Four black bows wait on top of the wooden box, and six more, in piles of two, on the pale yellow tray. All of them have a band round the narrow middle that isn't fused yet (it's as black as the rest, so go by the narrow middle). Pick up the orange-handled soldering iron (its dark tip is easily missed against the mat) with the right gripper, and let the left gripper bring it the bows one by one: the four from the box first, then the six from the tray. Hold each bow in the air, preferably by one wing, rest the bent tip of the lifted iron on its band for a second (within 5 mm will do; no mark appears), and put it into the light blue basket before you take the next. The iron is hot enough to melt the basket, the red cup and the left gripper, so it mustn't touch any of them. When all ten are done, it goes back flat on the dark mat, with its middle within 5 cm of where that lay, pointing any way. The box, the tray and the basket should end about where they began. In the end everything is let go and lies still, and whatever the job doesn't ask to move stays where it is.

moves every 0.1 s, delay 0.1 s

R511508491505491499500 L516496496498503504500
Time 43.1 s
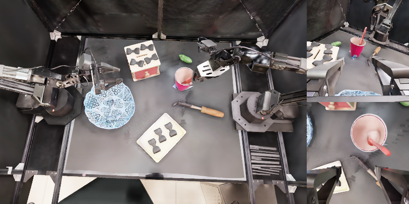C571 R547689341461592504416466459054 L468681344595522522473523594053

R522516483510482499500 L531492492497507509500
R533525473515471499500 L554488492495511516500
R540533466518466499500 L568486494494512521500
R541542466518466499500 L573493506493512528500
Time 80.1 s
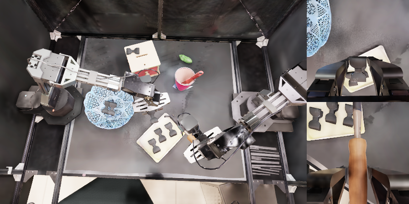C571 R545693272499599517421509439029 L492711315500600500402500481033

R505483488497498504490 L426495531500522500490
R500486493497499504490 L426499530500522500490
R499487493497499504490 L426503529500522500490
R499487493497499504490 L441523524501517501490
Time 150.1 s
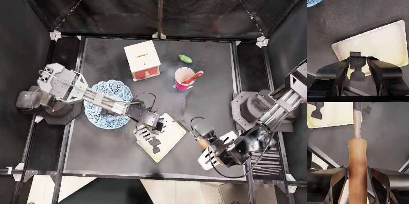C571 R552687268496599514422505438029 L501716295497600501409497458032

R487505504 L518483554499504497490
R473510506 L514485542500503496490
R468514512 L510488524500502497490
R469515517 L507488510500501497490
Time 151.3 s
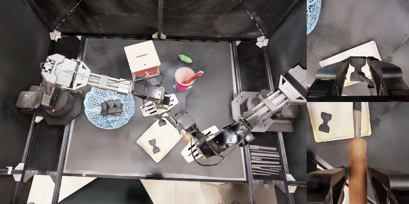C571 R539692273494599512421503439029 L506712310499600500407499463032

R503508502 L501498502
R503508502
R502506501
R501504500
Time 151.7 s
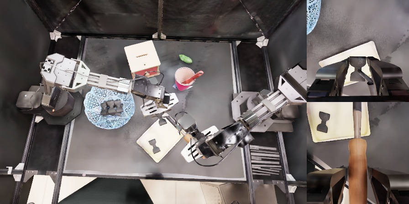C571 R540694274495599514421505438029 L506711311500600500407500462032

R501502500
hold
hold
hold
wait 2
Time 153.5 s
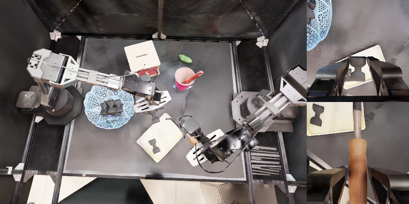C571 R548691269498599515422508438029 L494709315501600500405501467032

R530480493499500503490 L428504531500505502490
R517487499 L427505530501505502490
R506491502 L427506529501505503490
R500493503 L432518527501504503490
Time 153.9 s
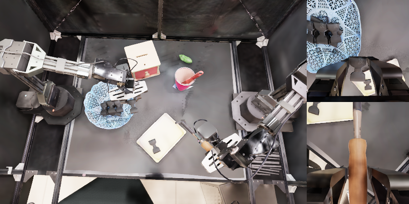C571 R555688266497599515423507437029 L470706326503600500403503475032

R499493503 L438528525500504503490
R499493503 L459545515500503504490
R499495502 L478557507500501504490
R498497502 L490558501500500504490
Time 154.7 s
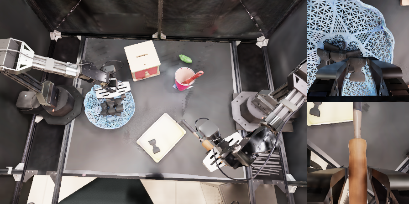C571 R555686267495599514422505438029 L458726332505600500402505478032

L489514500500500506490
L489514500500500506490
L489513500500500505490
L492509500500500504490
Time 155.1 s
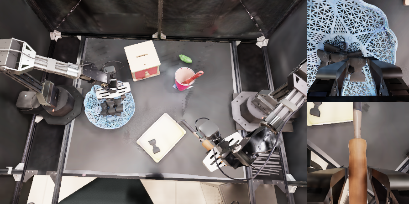C571 R556686267495599514422505438029 L456728332502600500402502479032

L495506500
L498503500
L498501500
hold
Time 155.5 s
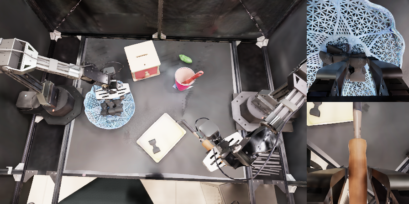C571 R556686267495599514422505438029 L455729332501600500402501479032

hold
L499501500500500500515
L499501500500500500515
L500500500500500500512
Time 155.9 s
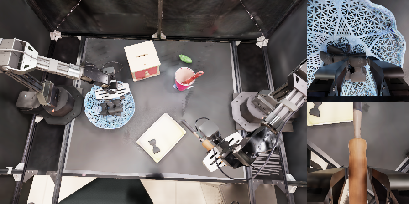C571 R556686267495599514422505438029 L455730332500600500402500479044

hold
hold
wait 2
L500482500
L500465500
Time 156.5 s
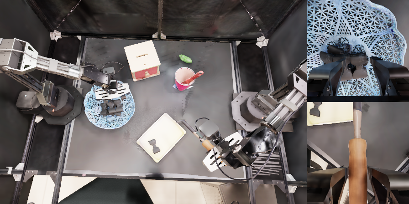C571 R556686267495599514422505438029 L454729332499600500402499479046

L512444491500499498500
L521434483500498498500
L537450464500497498500
L548472450500495498500
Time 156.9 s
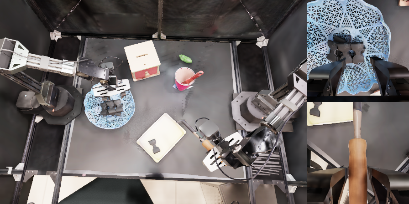C571 R556686267495599514422505438029 L459711327498600500403499475046

L555490441500495498500
L556497439500495498500
L557498440500495498500
L557499440499494498500
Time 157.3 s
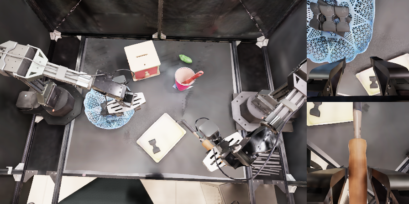C571 R556686267495599514422505438029 L478711307499600501406499467046

L554505441499494498500
L552511443499495498500
L540527456499497498500
L529540467499499498500
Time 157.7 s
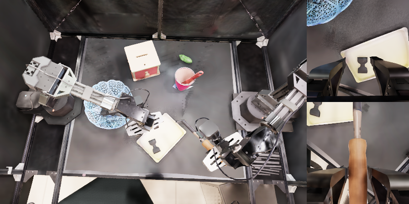C571 R556686267495599514422505438029 L494718289497600502408498461046

L519541479499499497500
L514536485498499497500
L510517490498500497500
L505502493499500497500
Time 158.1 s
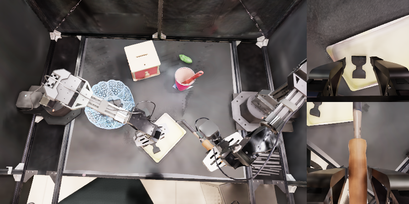C571 R556686267495599514422505438029 L498734284498600501408498460046

L504492494499500497500
L503491495
L503492495
L503491495
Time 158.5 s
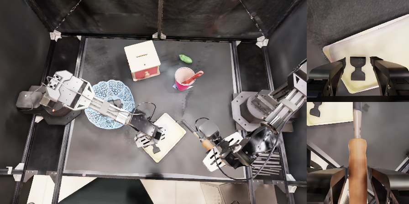C571 R556686267495599514422505438029 L499734284498600501409499460046

L502492495
L503492497
L503492498
L503492499
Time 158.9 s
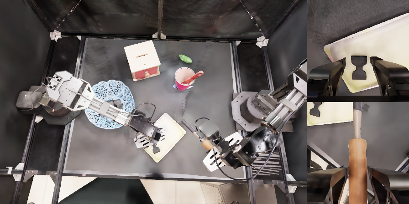C571 R556686267495599514422505438029 L498734283499600501408499460046

L502494499
L502496499
hold
hold
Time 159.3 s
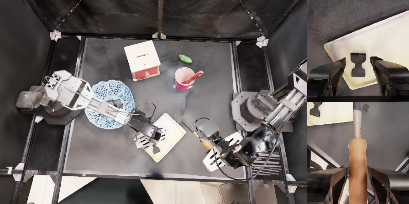C571 R556686267495599514422505438029 L499733283500600501408500460046

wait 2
L500511500
L500520500
L499519501
L495518502501500503500
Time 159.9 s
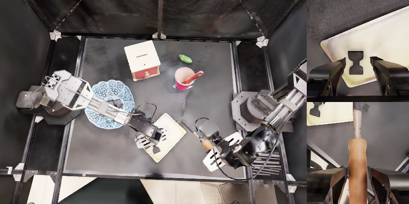C571 R556686267495599514422505438029 L501733282503600499409503460046

L494515503501500503500
L493515503501500504500
L493514503501500504500
L493514504502500504500
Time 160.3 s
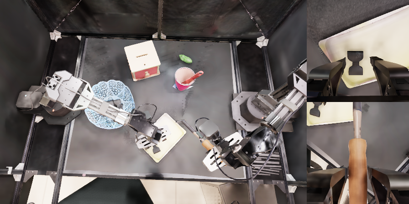C571 R556686267495599514422505438029 L501735282502600499409502459046

L495510503
L497507502
L498504502500501501470
L499501501500500500470
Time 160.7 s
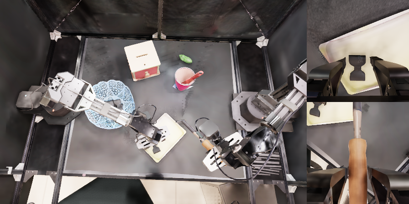C571 R556686267495599514422505438029 L500737283500600500409500459035

L500500501500500500481
L500500501500500500485
L500500501500500500485
L499500500500500500485
L500500501
hold
L499487500
L500472501
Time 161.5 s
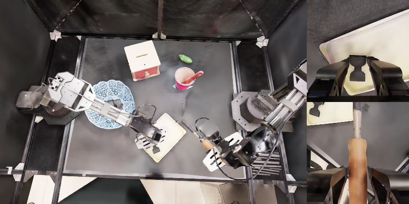C571 R556686267495599514422505438029 L499737283500600500409500460032

L501451504
L507432506
L514432523499501496490
L518441541499501496490
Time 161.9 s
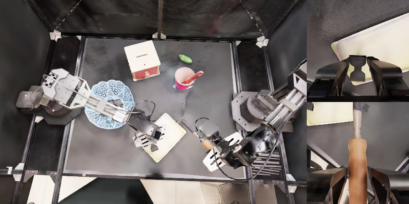C571 R556686267495599514422505438029 L498722285497600501408497461032

R490503502 L521460557499500496490
R480506503 L521474564499500496490
R469511506 L519481553499500496490
R464514508 L516483541499500496490
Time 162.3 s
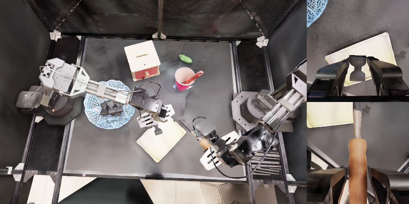C571 R551687269495599514422505438029 L503716306497600501408497462032

R468512510 L512484522499500496490
R474511511 L508486508499500496490
R483512507 L507487501499500496490
R488514504 L507487499499500496490
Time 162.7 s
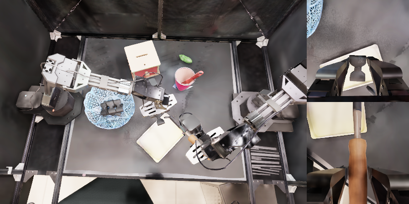C571 R542691273495599514421505439029 L504715311497600501408497462032

R494512501 L507487499500500496490
R498512500 L507487499500500496490
R501509500 L505489500
R501507500 L503492501
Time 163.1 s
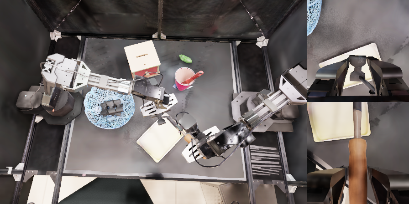C571 R540693273494599513421503438029 L506712311499600500408500462032

R501507500 L502496500
R501506500 L501498500
R501506500
R501505501
